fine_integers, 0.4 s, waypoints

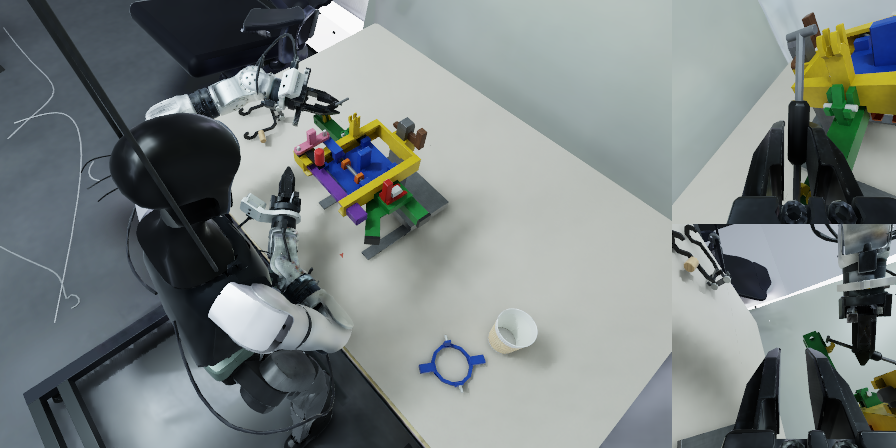R 245 126 130, 65 75 16, 11 -30 95, 16. L 376 127 236, 61 -78 -16, -74 -47 -48, 12. Camera -35 -357 824, 34 40 -85, 76 -65 0
24530,12552,12979,8866,16258,21231,1552,37638,12718,23611,16824,-14460,18425,1249

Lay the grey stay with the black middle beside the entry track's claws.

24496,12503,12941,8849,16279,21273,1585,37638,12611,23059,16902,-14479,18369,0
